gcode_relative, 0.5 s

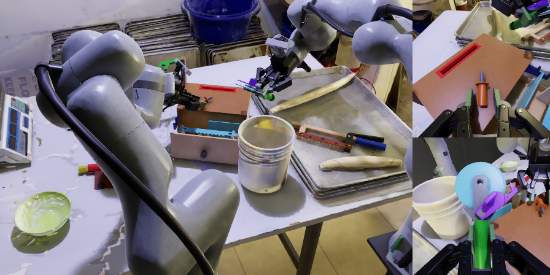R 589 -96 179, -53 78 -33, 84 54 -7, 25. L 661 96 135, 21 -83 -52, -97 -25 0, 36. Camera -482 407 966, 74 -22 -64, -29 -96 -1

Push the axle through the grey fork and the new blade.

T1 G91 G1 X0.0 Y0.0 Z0.0 A0.0 B0.0 C0.0 S0.4
T2 G91 G1 X0.2 Y-0.3 Z-0.1 A0.1 B0.2 C-0.2 S0.0
